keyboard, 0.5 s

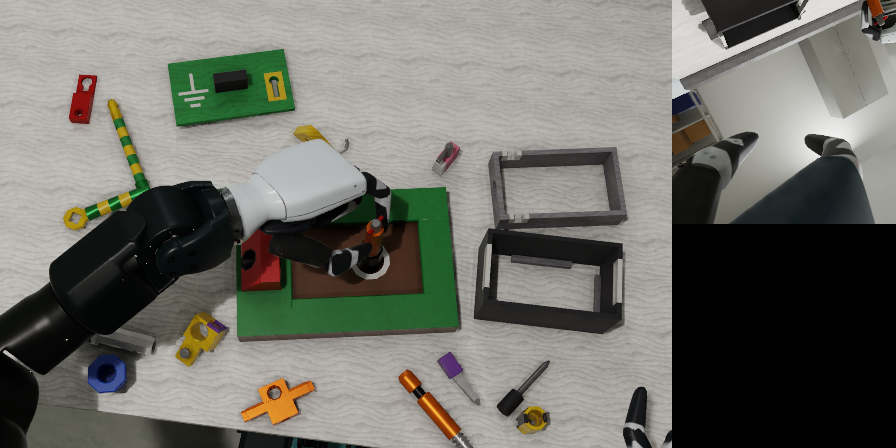R 279 780 120, -17 15 97, -90 -43 -9, 38, tips -6 63 201, 1 116 198, -12 80 139, -35 88 135, -57 99 133. L 40 884 296, 57 72 -39, 63 -8 77, 16, tips -15 90 186, -7 160 172, 5 111 123, 28 117 119, 51 127 115. Camera 1006, 0 94 33, 100 0 0

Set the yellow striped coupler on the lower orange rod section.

R> z6 L> f3 w1 k1 x16
